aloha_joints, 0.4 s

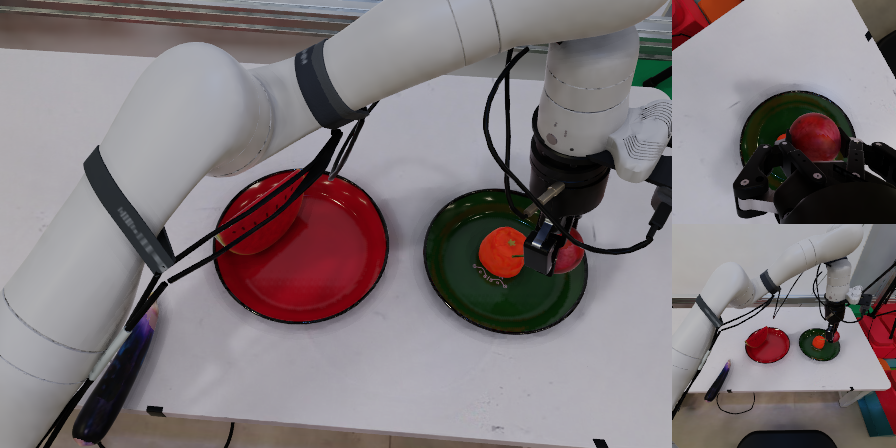R joints -143 -97 -8 -33 -57 -98 -46, 615 -194 133, 1 -21 -98, -100 0 -1, 59. Camera 178 -181 801, 41 29 -87, 58 -82 0
[-2.499, -1.698, -0.147, -0.583, -1.003, -1.711, -0.802, 0.66]

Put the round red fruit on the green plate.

[-2.549, -1.676, -0.156, -0.655, -1.017, -1.648, -0.790, 0.20]
